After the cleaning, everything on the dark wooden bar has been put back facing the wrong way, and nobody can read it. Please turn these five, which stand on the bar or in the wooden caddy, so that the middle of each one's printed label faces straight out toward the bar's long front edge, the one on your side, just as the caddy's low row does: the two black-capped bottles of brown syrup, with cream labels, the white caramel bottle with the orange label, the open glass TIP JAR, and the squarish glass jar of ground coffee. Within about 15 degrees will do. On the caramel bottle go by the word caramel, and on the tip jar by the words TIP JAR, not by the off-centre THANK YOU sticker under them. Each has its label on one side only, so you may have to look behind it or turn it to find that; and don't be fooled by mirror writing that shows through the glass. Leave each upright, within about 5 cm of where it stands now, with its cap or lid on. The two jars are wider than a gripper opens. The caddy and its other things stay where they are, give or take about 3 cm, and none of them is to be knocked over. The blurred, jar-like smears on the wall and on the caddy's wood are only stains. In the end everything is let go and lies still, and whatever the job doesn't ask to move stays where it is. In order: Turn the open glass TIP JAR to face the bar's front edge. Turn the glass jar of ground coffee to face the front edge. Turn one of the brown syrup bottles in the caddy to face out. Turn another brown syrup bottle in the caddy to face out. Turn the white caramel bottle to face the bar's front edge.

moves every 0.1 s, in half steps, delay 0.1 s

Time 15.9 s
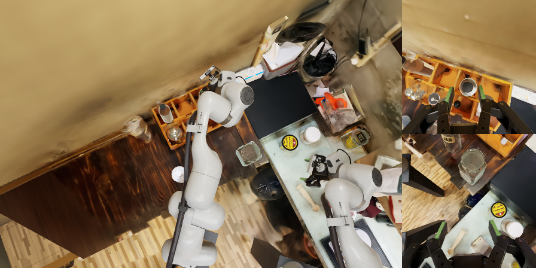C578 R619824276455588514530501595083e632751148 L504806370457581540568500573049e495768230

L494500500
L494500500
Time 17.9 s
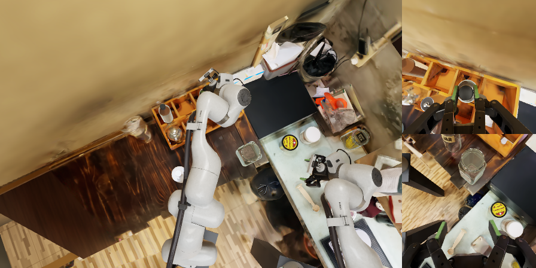C578 R619824276455588514530501595083e632751148 L503817373458581541571502570029e494768231

L499492498501548497490
L499494498501562497490
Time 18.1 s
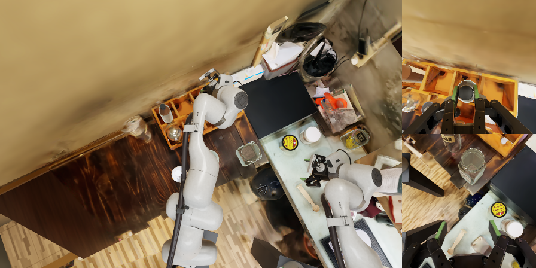C578 R619824276455588514530501595083e632751148 L503816373465581547582502557029e491765227

L501498497501570496490
L499500498499572498490
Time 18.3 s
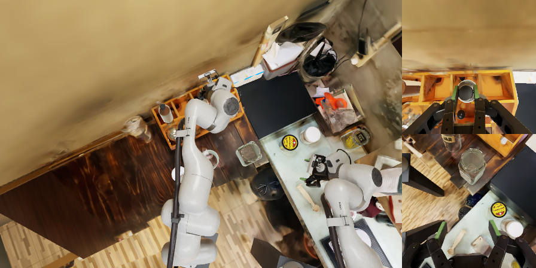C578 R619824276455588514530501595083e632751148 L503816373479581555594501534029e487762222

L506498500499572498490
L506496498501564497490
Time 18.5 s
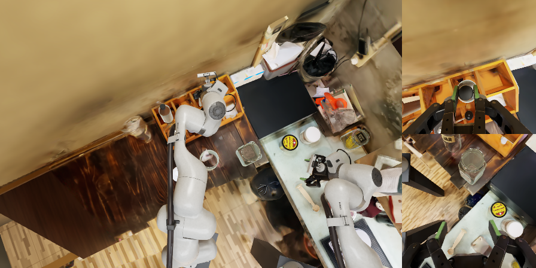C578 R619824276455588514530501595083e632751148 L503817374494581558600501508029e484760220

L505494496501544497490
L506494498501544497490
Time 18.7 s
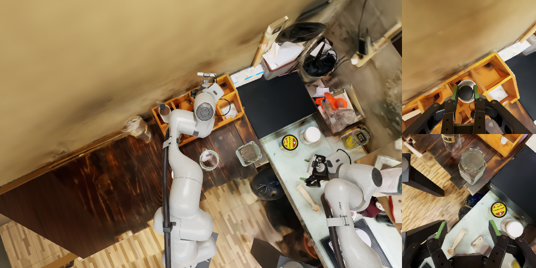C578 R619824276455588514530501595083e632751148 L503817373506581558600500490029e482760219

L508494499500534500490
L504494501499546496490
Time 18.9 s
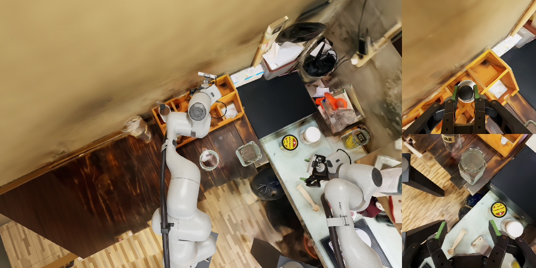C578 R619824276455588514530501595083e632751148 L504817373514581557597500476029e480760219

L504494501500566500490
L507490502500578494490
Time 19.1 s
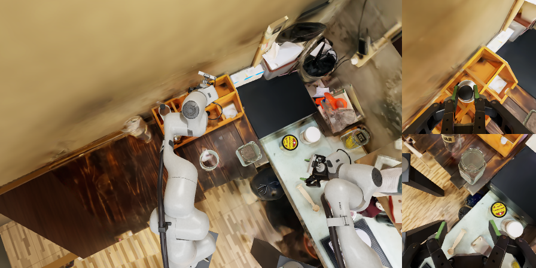C578 R619824276455588514530501595083e632751148 L504817372525582552590501456029e476762221

L501492504501572496490
L507492502499562496490
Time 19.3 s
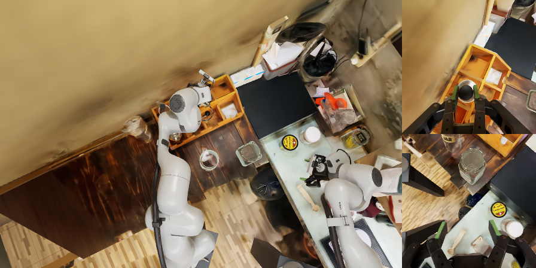C578 R619824276455588514530501595083e632751148 L503817372539581543574501433029e472765225

L511494500499542498490
L507498502499526498490
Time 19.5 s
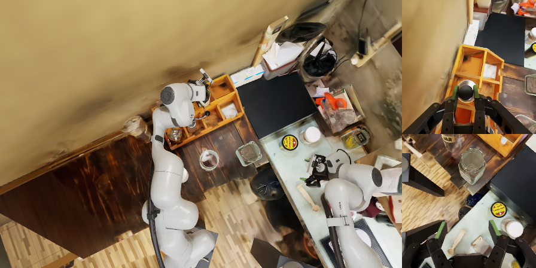C578 R619824276455588514530501595083e632751148 L504817372546581536562500421029e468769229

L503498501502512499490
L503500501
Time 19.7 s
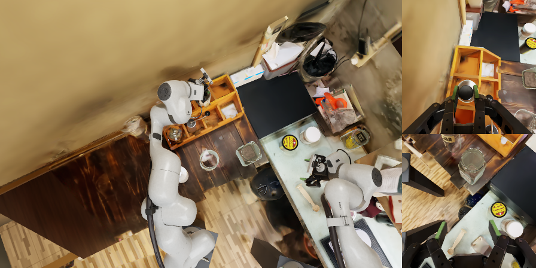C578 R619824276455588514530501595083e632751148 L504817372548581534558500418029e467771231

hold
hold
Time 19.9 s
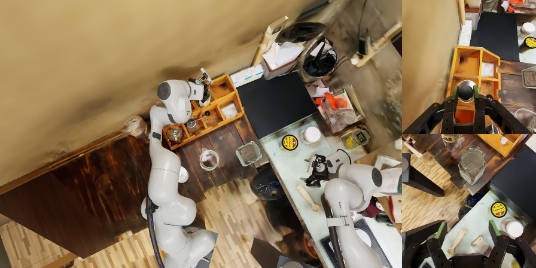C578 R619824276455588514530501595083e632751148 L504817373548581534558500418029e467771231

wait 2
L502500499499500498522
L502500499499500498522
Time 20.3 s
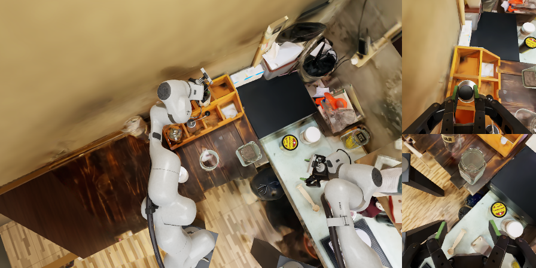C578 R619824276455588514530501595083e632751148 L505817373548581534558500418029e467771231

L502500499500500500522
L500500500500500500515
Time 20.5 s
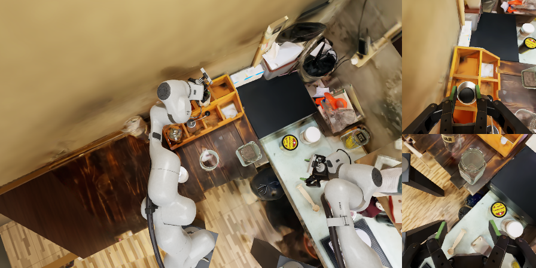C578 R619824276455588514530501595083e632751148 L505817373548581534557500418045e467771231

L499488498500500500506
L499480496
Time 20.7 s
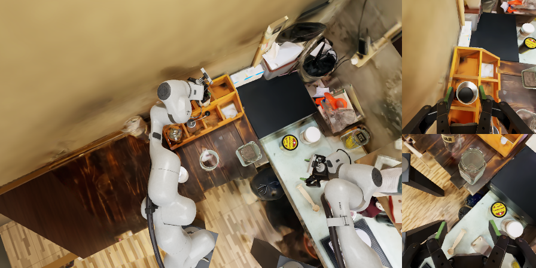C578 R619824276455588514530501595083e632751148 L505817373548581534557500418051e467771231

L494460489
L486450484
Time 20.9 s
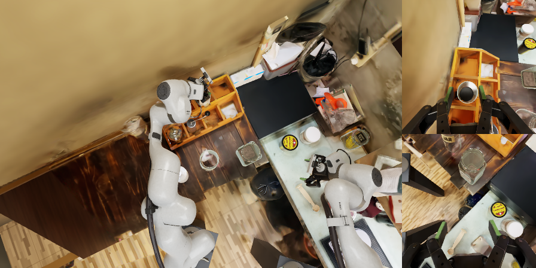C578 R619824276455588514530501595083e632751148 L504813372548581534557500418051e467770230

L452456468
L427472458498498501500
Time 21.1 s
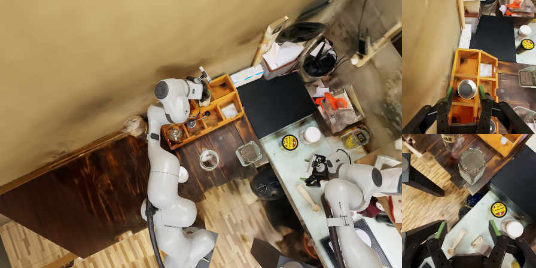C578 R619824276455588514530501595083e632751148 L501808370548581534558500418051e467768228

L397492446
L391498442500498500500
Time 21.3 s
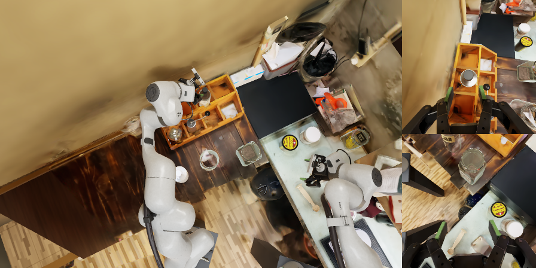C578 R619824276455588514530501595083e632751148 L490806365547581534558500419051e465765223

L384500438
L386500439500498500500
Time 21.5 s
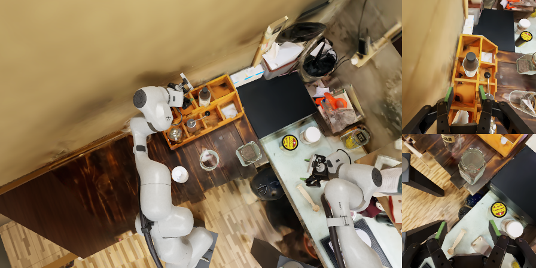C578 R619824276455588514530501595083e632751148 L477807358547581535559500419051e464763217

L397500446499498498500
L405500450499498498500
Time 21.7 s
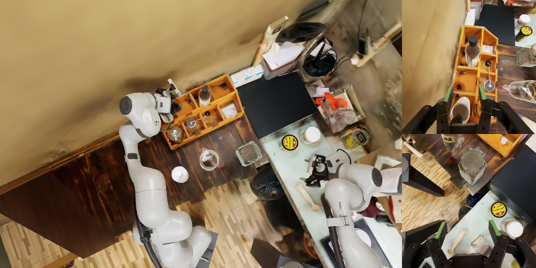C578 R619824276455588514530501595083e632751148 L468806354547581535560500420051e463761214

L434500465
L458498477500498500500
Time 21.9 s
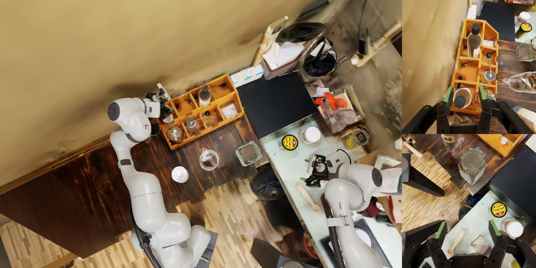C578 R619824276455588514530501595083e632751148 L456807348547581535561499420051e462760211

L491498493
hold
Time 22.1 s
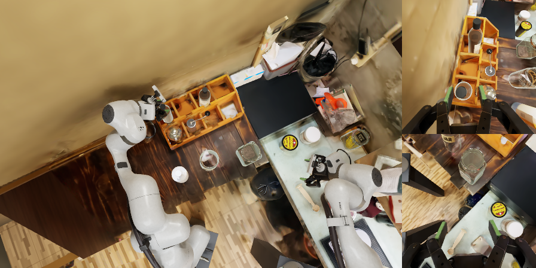C578 R619824276455588514530501595083e632751148 L454807347547581535561499421051e462760210

hold
hold
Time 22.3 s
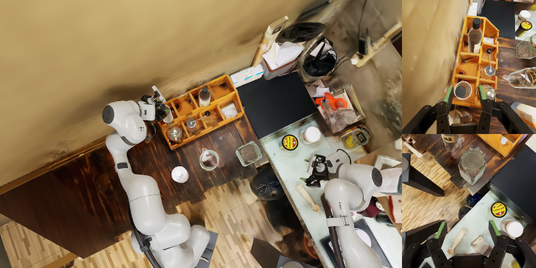C578 R619824276455588514530501595083e632751148 L455806347547581535561499421051e462760210

hold
L496510506
L491522512
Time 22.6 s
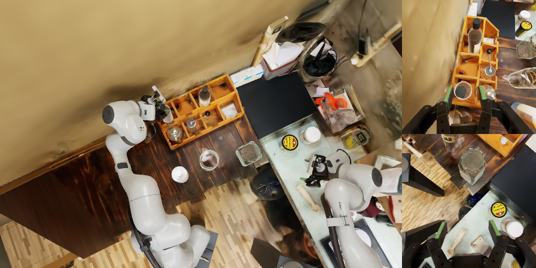C578 R619824276455588514530501595083e632751148 L455807347547581536561499421051e462760210

L489542517
L488552519
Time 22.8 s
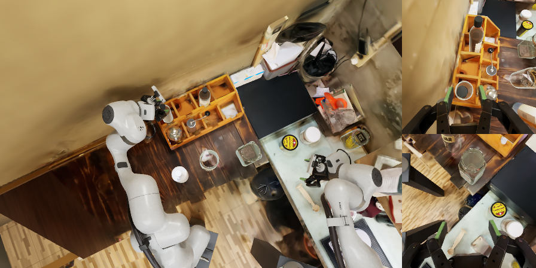C578 R619824276455588514530501595083e632751148 L453811349547581536561499421051e461761211

L493540511501500502460
L498524505501500502460
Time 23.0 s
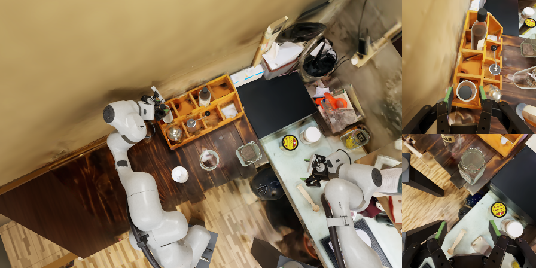C578 R619824276455588514530501595083e632751148 L452816350547581536561499421048e459762212

L501506497500500500460
L499502498500500500461
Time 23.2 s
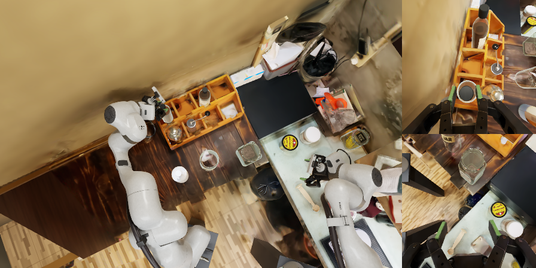C578 R619824276455588514530501595083e632751148 L453817350547581536561500421030e459762213

L497500499500500500470
L500500500500500500471
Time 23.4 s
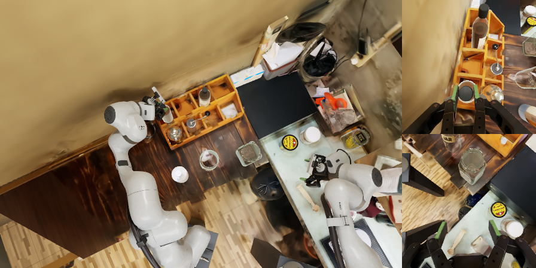C578 R619824276455588514530501595083e632751148 L453817350547581536561500421029e459762213

L500498500500500500471
L500496500
L500494500500484500490
L497492499500468500490
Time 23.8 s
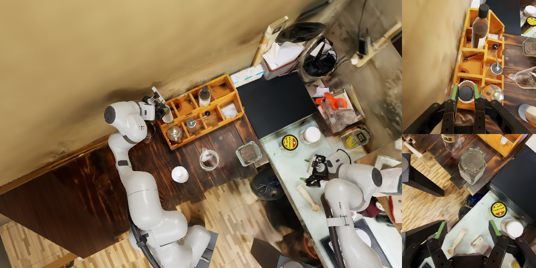C578 R619824276455588514530501595083e632751148 L452817351546581537564499424029e461761211

L501492497501448502490
L505494496501434502490
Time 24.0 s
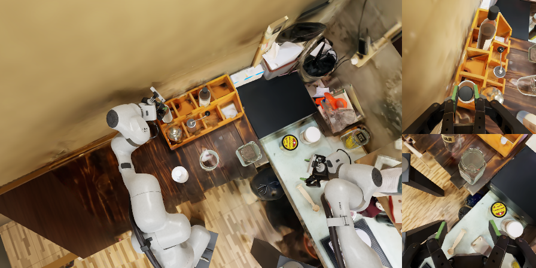C578 R619824276455588514530501595083e632751148 L452816350538581545577499437029e466758208

L504498499503426501490
L504500499503426501490
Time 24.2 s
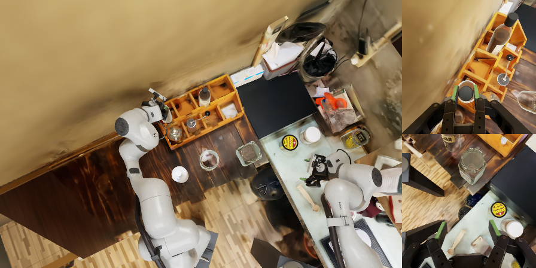C578 R619824276455588514530501595083e632751148 L452816350524581554592499460029e474754203

L500500500501426502490
L498498501499434503490
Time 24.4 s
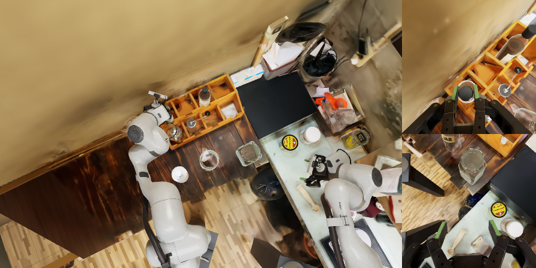C578 R619824276455588514530501595083e632751148 L452816350513581558598499480029e479753200

L500496500501454502490
L498496501501458502490
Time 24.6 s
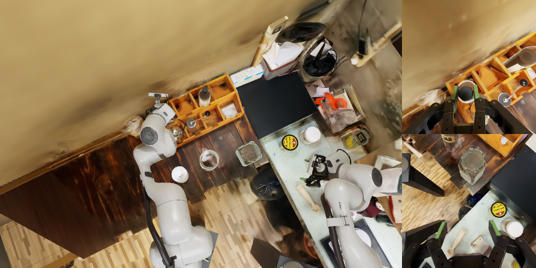C578 R619824276455588514530501595083e632751148 L452816350497581559600500505029e483752199

L496496501500464500490
L501494502499460503490
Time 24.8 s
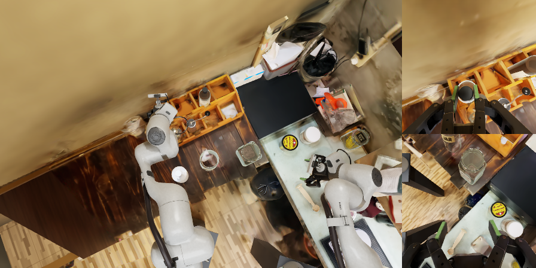C578 R619824276455588514530501595083e632751148 L452817349491581558599499516029e483752198

L501492502502466499490
L500494500501460502490
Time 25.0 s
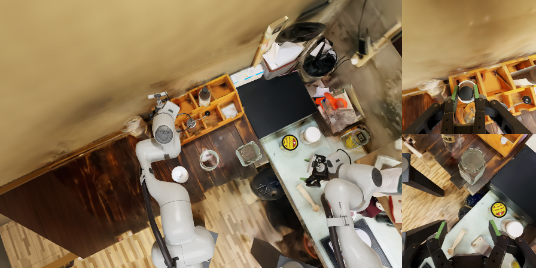C578 R619824276455588514530501595083e632751148 L452816349482581555595500532029e484752198

L501494502501464502490
L501494502499456504490
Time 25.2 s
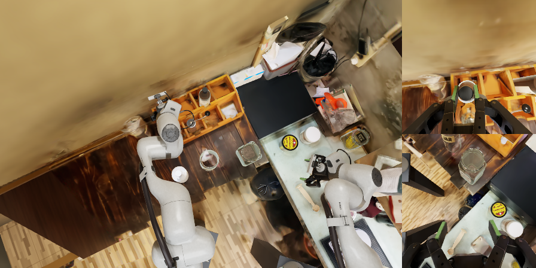C578 R619824276455588514530501595083e632751148 L452817348473581552589500545029e484752199

L499494504502464499490
L497494503501452502490
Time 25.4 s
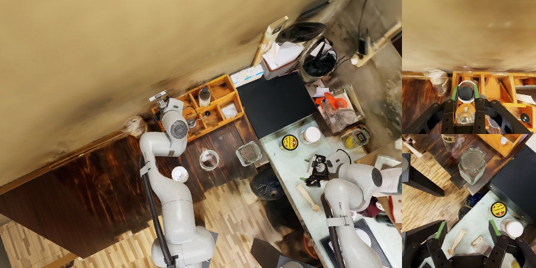C578 R619824276455588514530501595083e632751148 L452817348466581547581500558029e483752200

L498494501502434499490
L501490502499422504490
